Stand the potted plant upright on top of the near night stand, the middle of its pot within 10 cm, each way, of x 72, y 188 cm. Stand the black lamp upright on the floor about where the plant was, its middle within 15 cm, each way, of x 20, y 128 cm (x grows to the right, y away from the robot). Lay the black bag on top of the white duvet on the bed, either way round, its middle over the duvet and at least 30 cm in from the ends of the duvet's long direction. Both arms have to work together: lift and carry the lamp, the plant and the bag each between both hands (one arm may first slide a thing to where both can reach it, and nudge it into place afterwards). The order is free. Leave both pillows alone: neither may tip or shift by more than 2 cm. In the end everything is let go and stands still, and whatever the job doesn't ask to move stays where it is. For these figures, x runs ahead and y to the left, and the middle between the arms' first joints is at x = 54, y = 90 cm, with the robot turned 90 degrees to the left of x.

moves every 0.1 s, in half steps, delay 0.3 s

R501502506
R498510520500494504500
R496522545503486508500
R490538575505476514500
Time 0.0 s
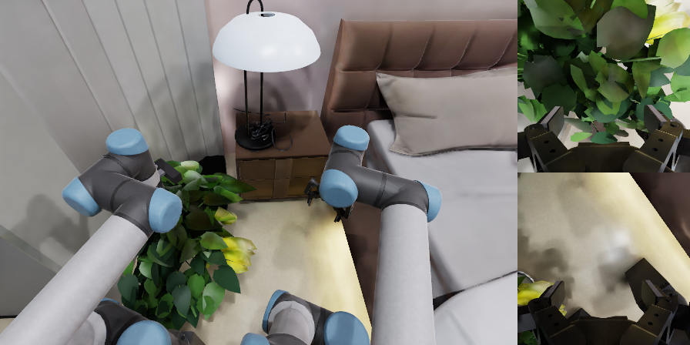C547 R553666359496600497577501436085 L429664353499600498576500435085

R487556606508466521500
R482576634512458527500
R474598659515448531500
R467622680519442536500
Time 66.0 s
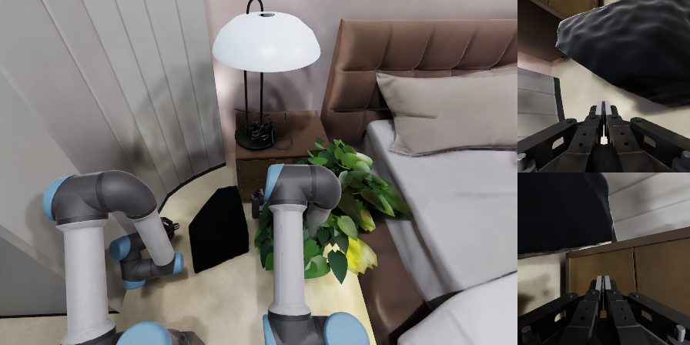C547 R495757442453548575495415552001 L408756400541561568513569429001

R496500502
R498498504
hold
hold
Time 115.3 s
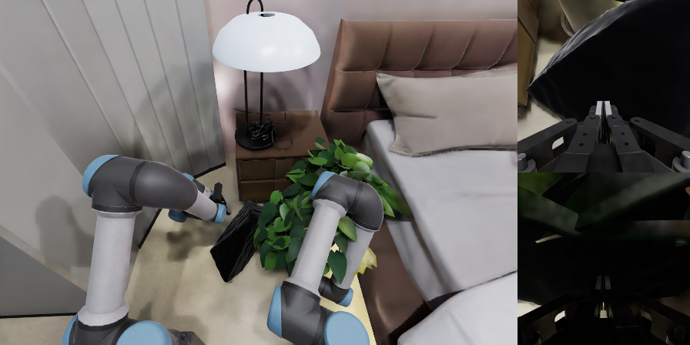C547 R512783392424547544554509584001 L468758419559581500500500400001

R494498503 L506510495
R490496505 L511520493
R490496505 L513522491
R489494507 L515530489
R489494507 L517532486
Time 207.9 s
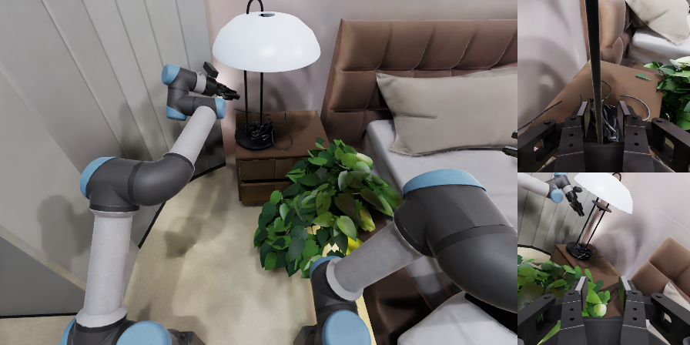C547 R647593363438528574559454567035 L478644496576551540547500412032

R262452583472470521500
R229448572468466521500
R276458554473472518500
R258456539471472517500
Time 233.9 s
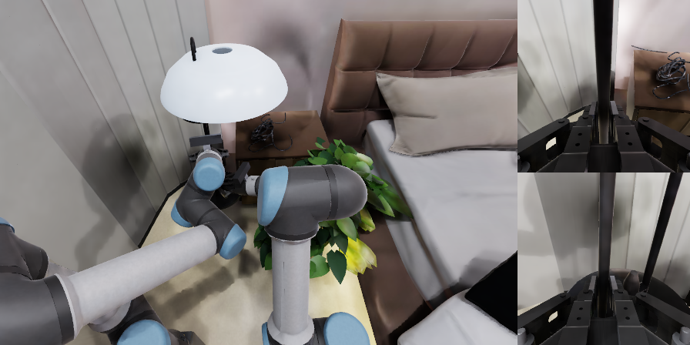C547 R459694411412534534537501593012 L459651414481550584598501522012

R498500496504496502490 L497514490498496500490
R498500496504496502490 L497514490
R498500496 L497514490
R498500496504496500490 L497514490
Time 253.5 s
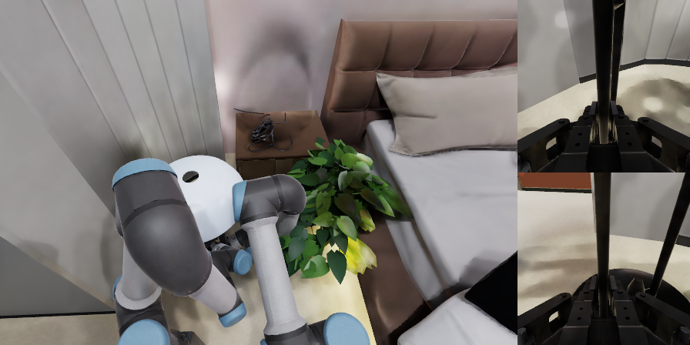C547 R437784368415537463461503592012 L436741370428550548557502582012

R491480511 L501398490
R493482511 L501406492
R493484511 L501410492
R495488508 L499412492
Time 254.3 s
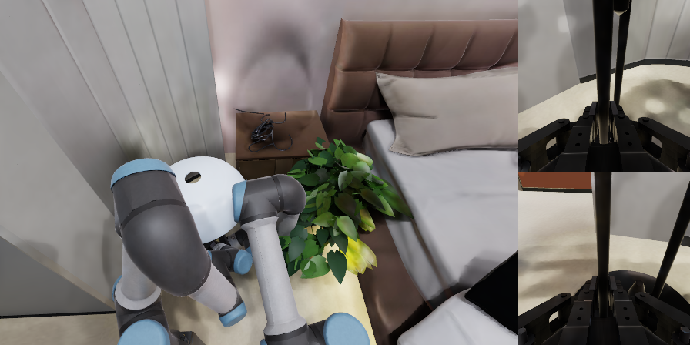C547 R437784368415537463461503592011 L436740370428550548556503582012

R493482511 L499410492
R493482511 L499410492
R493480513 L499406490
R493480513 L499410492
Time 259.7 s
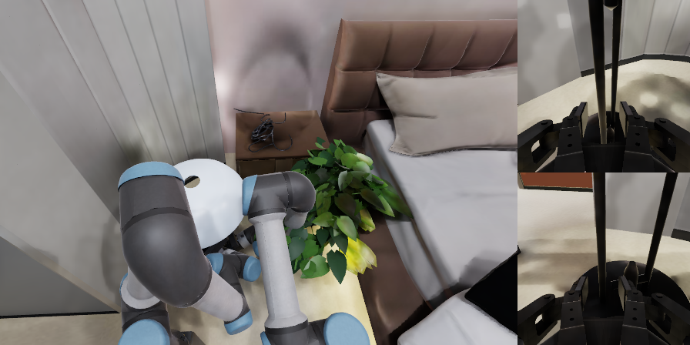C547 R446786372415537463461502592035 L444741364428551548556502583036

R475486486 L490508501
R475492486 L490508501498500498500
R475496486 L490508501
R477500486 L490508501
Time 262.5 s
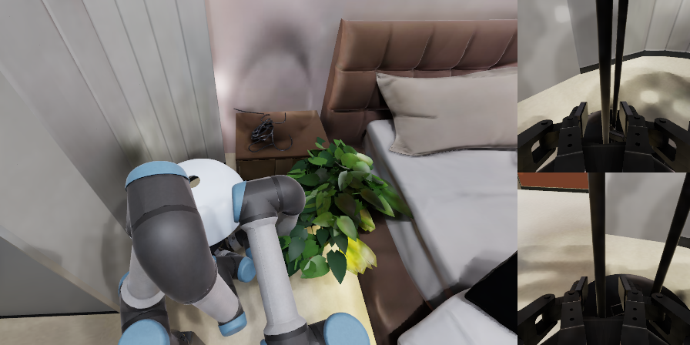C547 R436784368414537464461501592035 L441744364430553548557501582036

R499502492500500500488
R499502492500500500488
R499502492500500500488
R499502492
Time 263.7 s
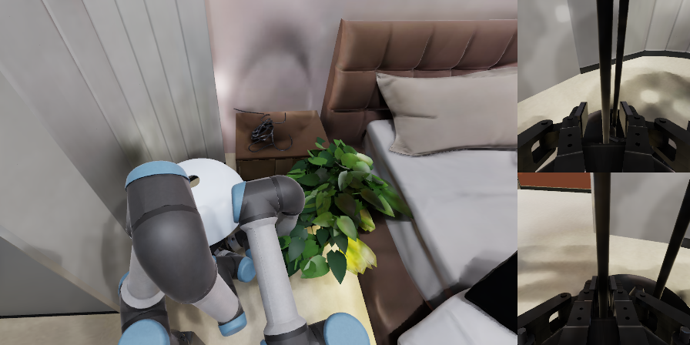C547 R436784368414537464462501592011 L441744364430553548557501582036

R499502494
R500502496
R500502496
R492496495 L498498498
R482492496 L494498499498500502500
R473492494 L492496497
R468492497 L490496497500500504500
R464494499 L490494497
R466494501 L490494497502498504500
R466494503 L490494497
R468494503 L492496497502498504500
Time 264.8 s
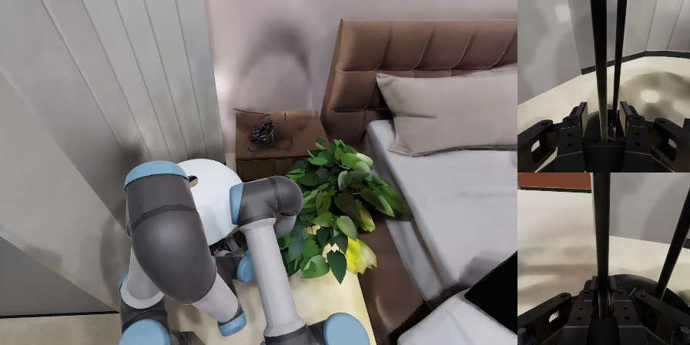C547 R434784367415537464461502592011 L440744364429552548557502582036

R470494505 L492496497
R472494504 L494496499
R474496504 L494496499502500502500
R476496504 L494496499
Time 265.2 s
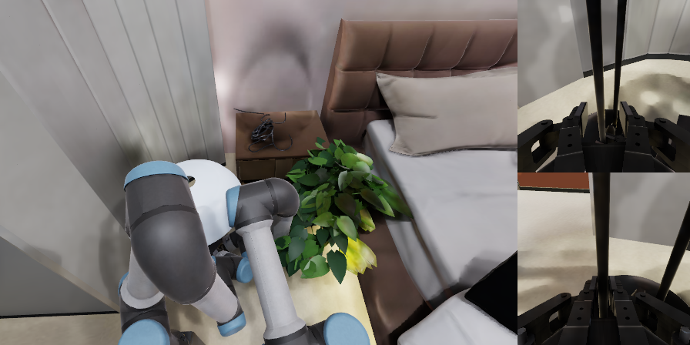C547 R430784367415537463461502592012 L439743363428550547556503583036

R482496504 L496498498
R484496503 L496498498502500502500
R484496503
R484496503 L498498498
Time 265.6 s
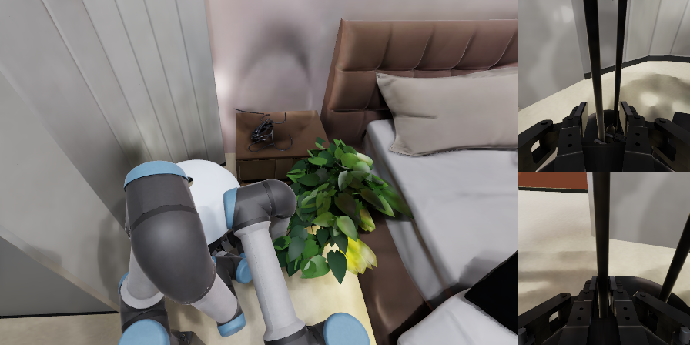C547 R427784367415537464461502592012 L438743363427549548556503583036

R486496503
R486496503 L498498498
R486496503 L498498498502500502500
R488496503
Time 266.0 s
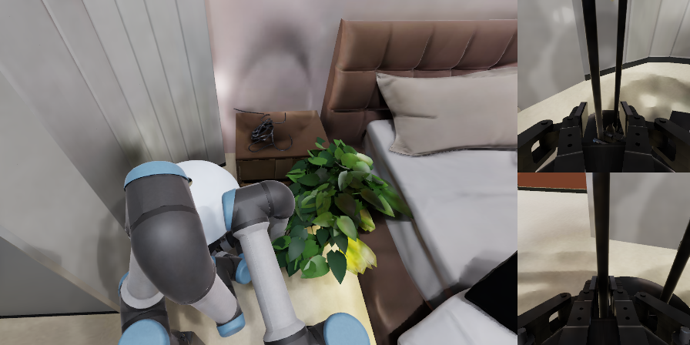C547 R426784367415537464461502592012 L437743363427549548556503583036

R488498503 L498498498
R488498505
R490496505
R490498505 L498498500
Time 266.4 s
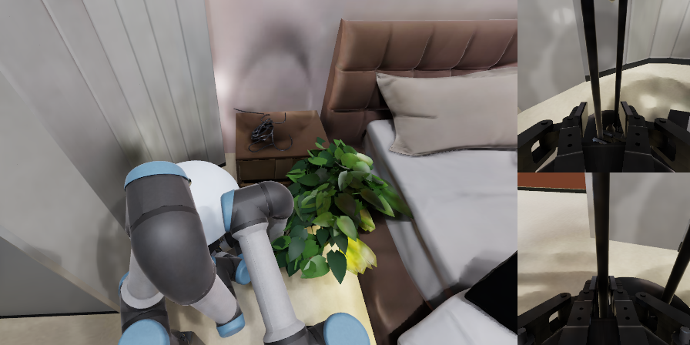C547 R425784367415537464461502592012 L437742362427548548556503583036

R490498505
R490500505 L498498500
R490500503
R490500503 L498498500502500502500
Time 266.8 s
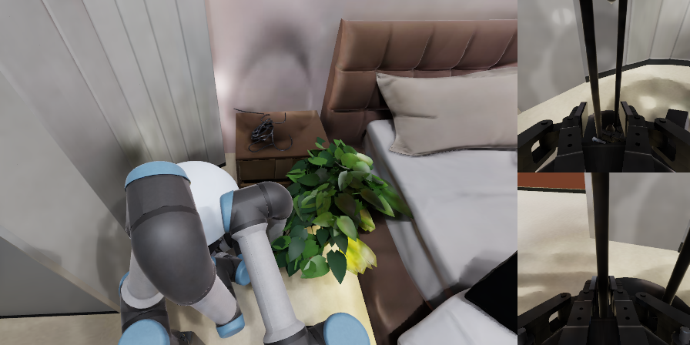C547 R424784367415537464461502592012 L436742362426548548556502583036

R492502503 L498498500
R494502503
R496502502
R496502502
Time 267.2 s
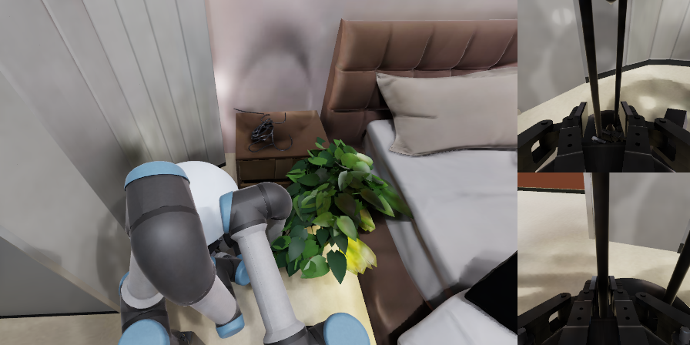C547 R423784367414537464461502592012 L436742362426547548556502583036

hold
R498502502500500500524
R498502500500500500524
R498502500500500500524
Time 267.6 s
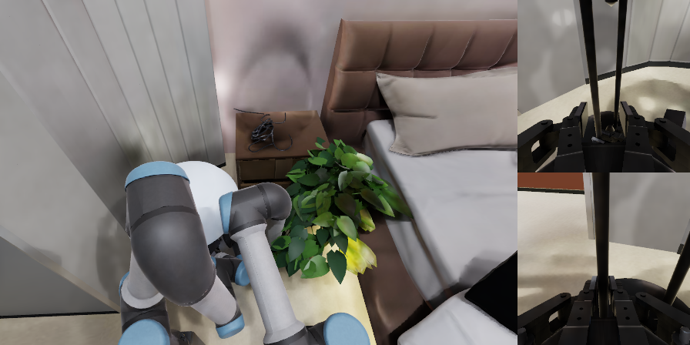C547 R422784367414537464461501592012 L436742362426547549556502583036

R498502500500500500524
R498502502500500500515
R500500502
hold
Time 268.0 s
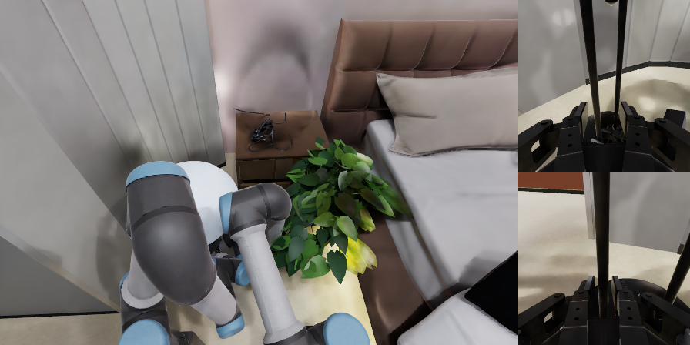C547 R422784367414537464462501592028 L436742362426546549556502583036

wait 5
R508500503
R515500507
R521500510
R519498510
R521496510
R521496510
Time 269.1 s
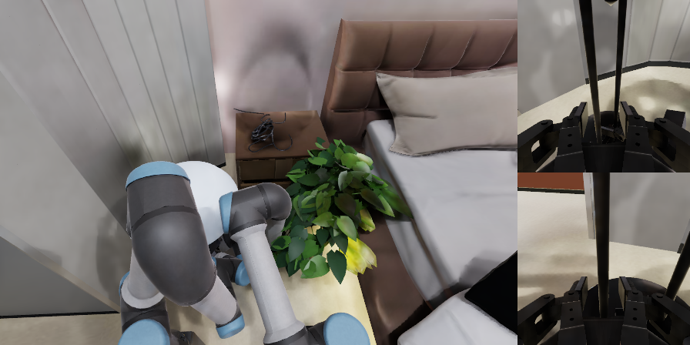C547 R423785367414537463461502592036 L436742362426547549556502583036

R521496510
R519496510
R519496510
R517496511
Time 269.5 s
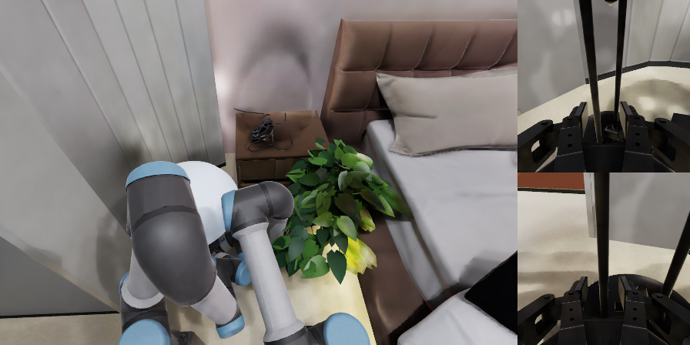C547 R425785368414537463461502592036 L436742362426547549556502583036

R515496509
R515496509
R513496509
R511494507
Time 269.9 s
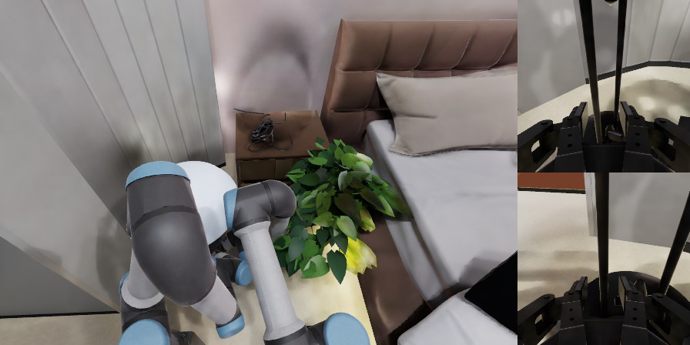C547 R427785369414537463461502592036 L436742362426547549556502583036

R509494507
R508494505
R508496505
R508496505
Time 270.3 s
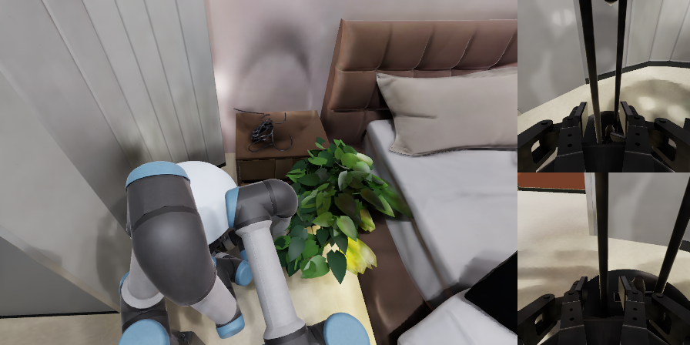C547 R429785370414537463461502592036 L436742362426547549556502583036

R508496505
R508496505
R508496505
R509496507
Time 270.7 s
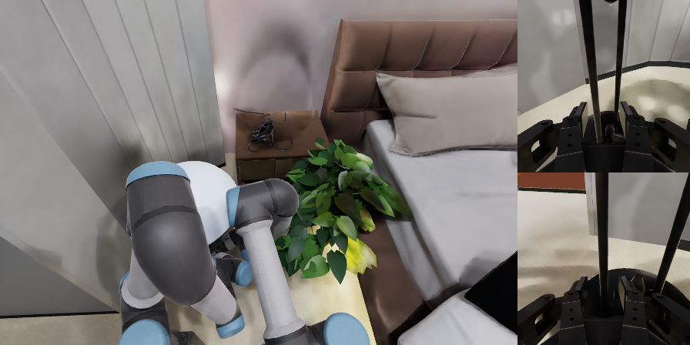C547 R430785370414537463461502592036 L436742362426547549556502583036

R509496507
R509496507
R508496505
R506496505
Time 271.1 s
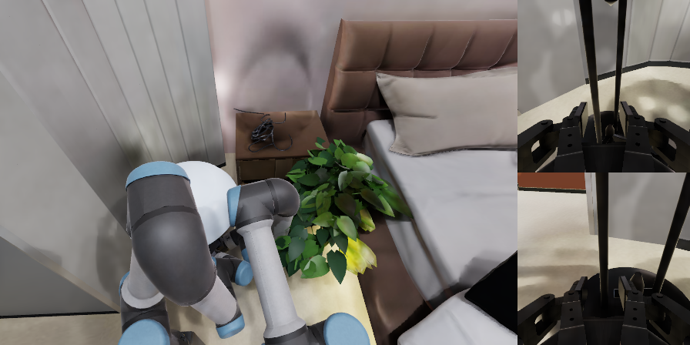C547 R431785370414537463461502592036 L436742362426547549556502583036

R504496504
R504496504
R502496504
R502496504
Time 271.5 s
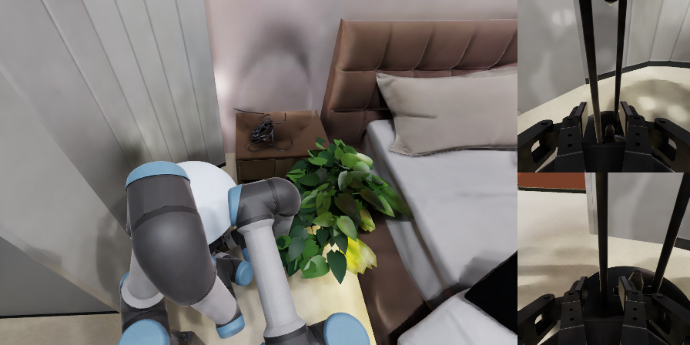C547 R431785371414537463461502592036 L436742362426547549556502583036

R500496502
R500496502
hold
hold
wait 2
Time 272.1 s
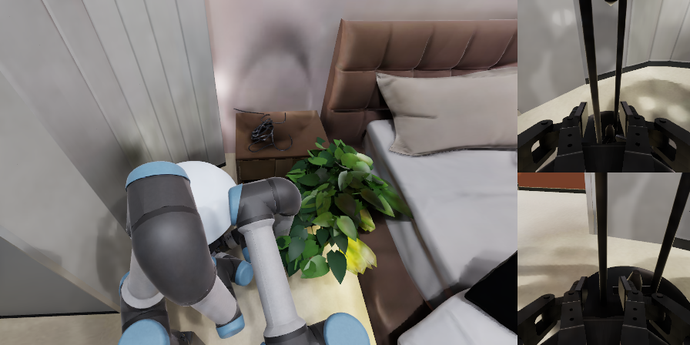C547 R432785371414537464461501592036 L436742362426547549556502583036

hold
R513494511500504496500
R548476542503512486500
R602448585508528471500
R672416632512546455500
R655426615510542459500
R713402636514560449500
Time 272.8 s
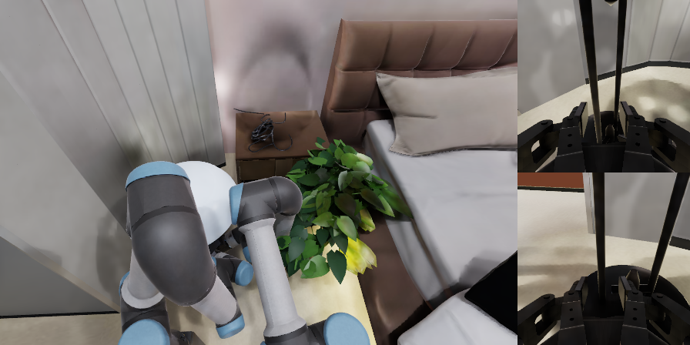C547 R434783373415539465463502593036 L436742362426547549556502583036

R667426600511548461500
R731400614512568451500
R682422585509556461500
R749396591512578453500
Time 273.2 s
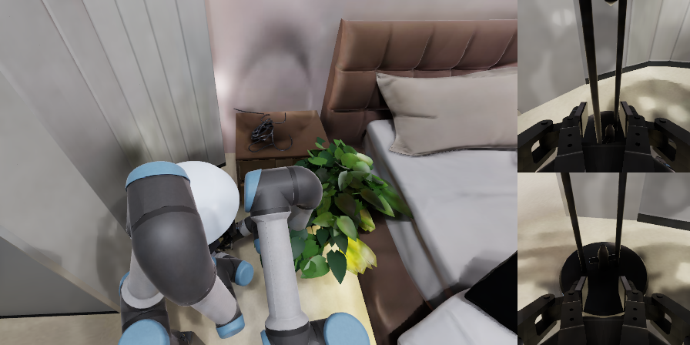C547 R453774388418555483481502598036 L436742362426547549556502583036

R694420565509562463500
R754394560512584455500
R696418541509564467500
R741398529511582461500
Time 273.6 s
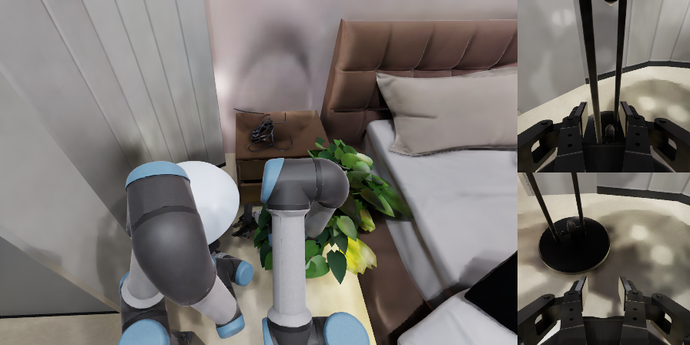C547 R482762401430571509511498599036 L436742362426547549556502583036

R760388511513592461500
R711410504509576469500
R702412490512574473500
R655430484508558479500
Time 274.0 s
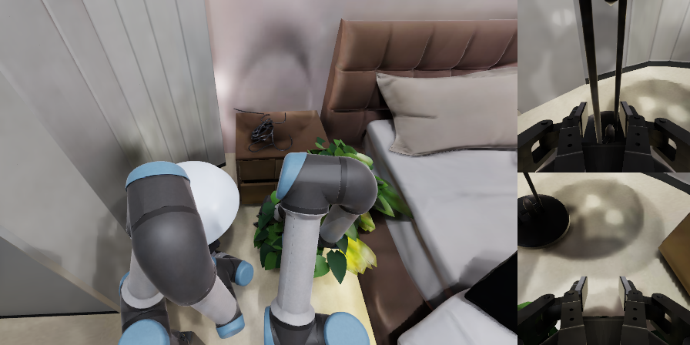C547 R505752406446579529537491593036 L436742362426547549556502583036

R609450486507540485500
R567470488503526492500
R536484493502514496500
R518494496502506498500
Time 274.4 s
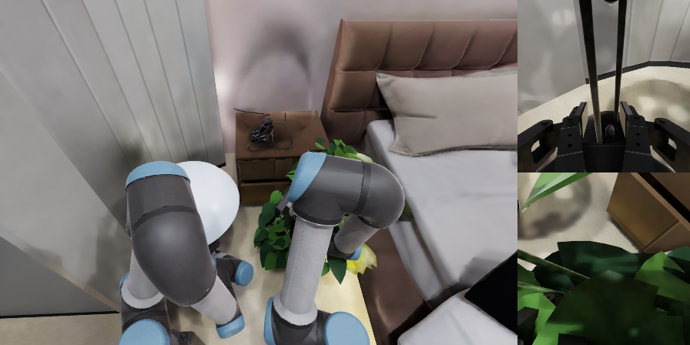C547 R530741405468583546561481577036 L436742362426547549556502583036

R508498497
hold
hold
hold
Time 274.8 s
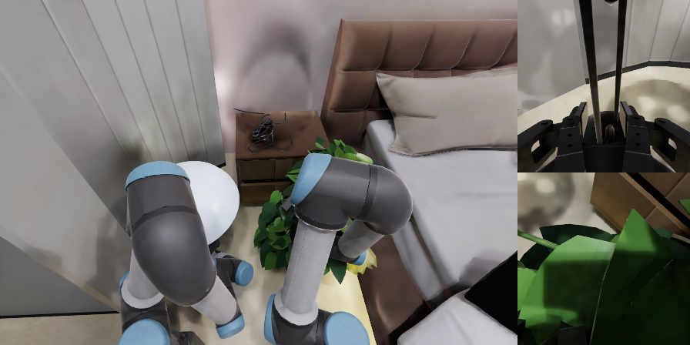C547 R536738404474583550567478571036 L436742362426547549556502583036

R506502503498504502500
R523502510498516504500
R552504518497534510500
R587506527495554514500
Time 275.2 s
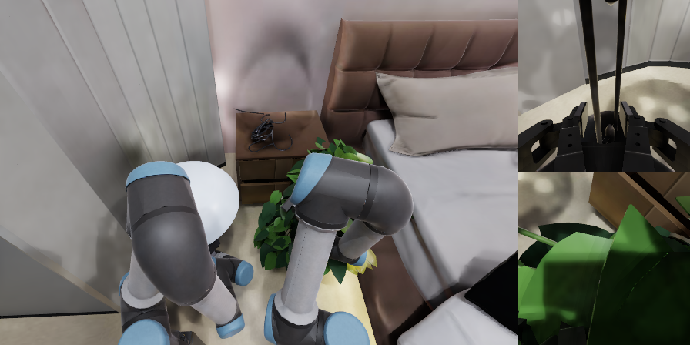C547 R536738404475583550567478571036 L436742362426547549556502583036

R621508534494574523500
R652510537494590527500
R674512535495602533500
R687512530497610534500
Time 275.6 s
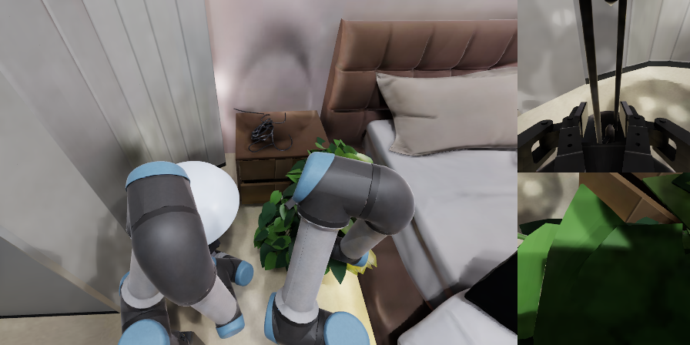C547 R543738406479582553578482560036 L436742362426547549556502583036

R693512523501612536500
R686512516503608536500
R671512507505598534500
R645510501506582528500
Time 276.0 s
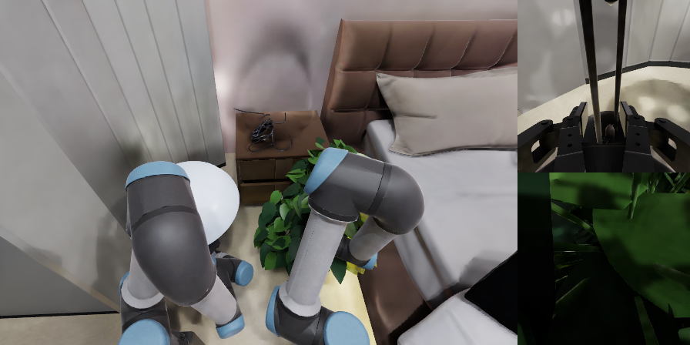C547 R561739410490582557596493527036 L436742362426547549556502583036

R608508499506562522500
R572506500503540514500
R542506500503524508500
R522506500500512504500
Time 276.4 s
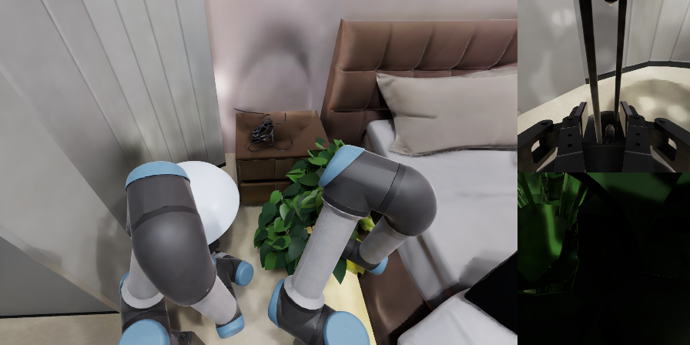C547 R582740411504580560599506486036 L436742362426547549556502583036

R510504501500506502500
R504504502
R502504502
R500504502
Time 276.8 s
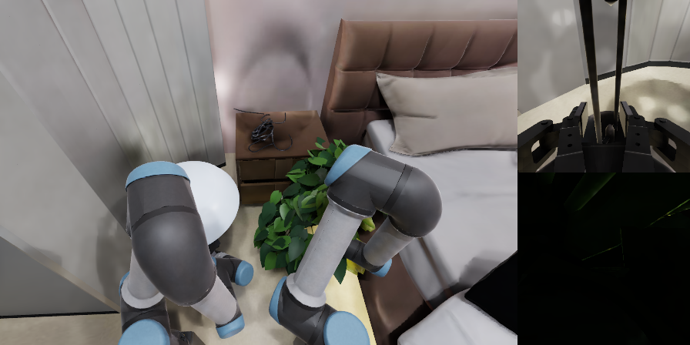C547 R589740411508580560596510473036 L436742362426547549556502583036

hold
hold
hold
hold
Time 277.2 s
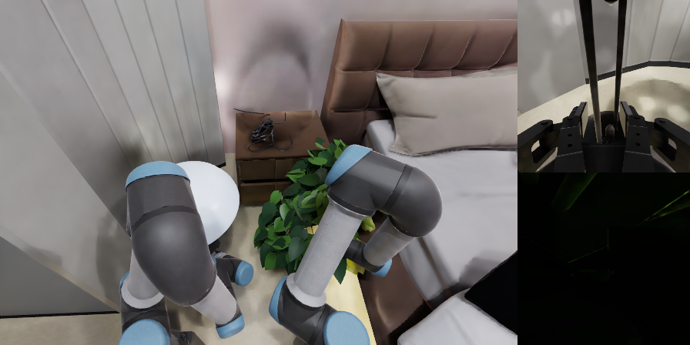C547 R589741411508580560595511472036 L436742362426547549556502583036

L502502502
L510508505496502496500
L523514514494506495500
L540522525489510491500
L557530537487514487500
L573536550485520485500
L588538561482524483500
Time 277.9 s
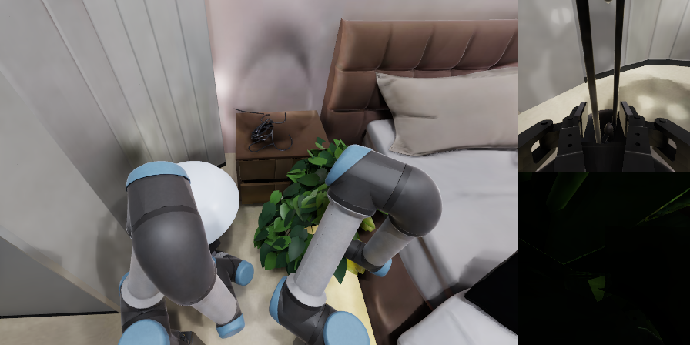C547 R589741411508580560595511472036 L437742363427548549557502582036

L597538572482530481500
L605536581484534481500
L608530591486538481500
L609524597490542483500
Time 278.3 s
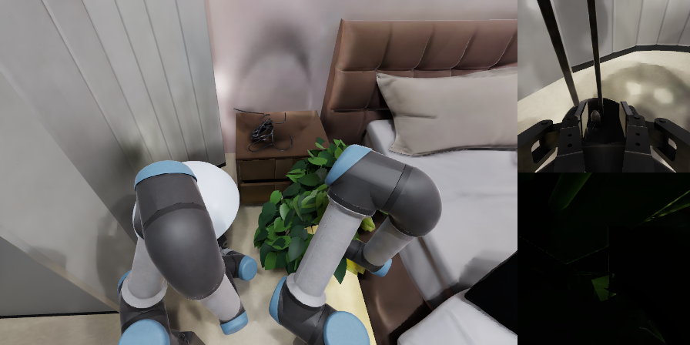C547 R589741411508580560596511472036 L445746368434555551563504578036

L607514601495544484500
L599506604499546486500
L591496604503546488500
L581490601507544491500
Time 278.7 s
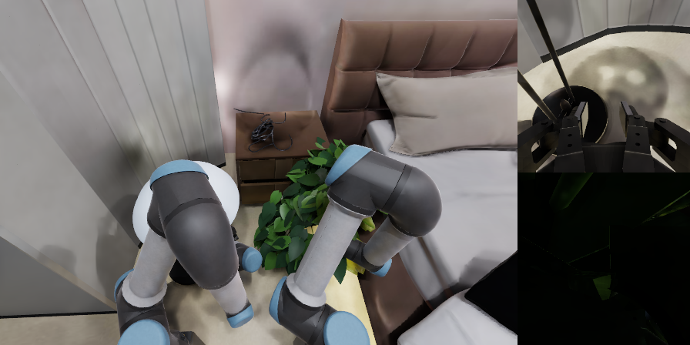C547 R589741411508580560596511472036 L458750379447563556574503567036

L571482596509542493500
L558478589514540497500
L545476580514536499500
L534474571514532501500
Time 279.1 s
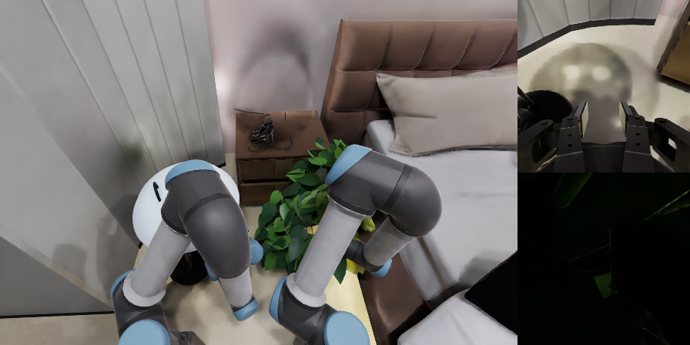C547 R589741411508580560596511472036 L471750392464566566587497550036

L525476560514526501500
L518480547512520503500
L511486533510514501500
L506492522506508501500
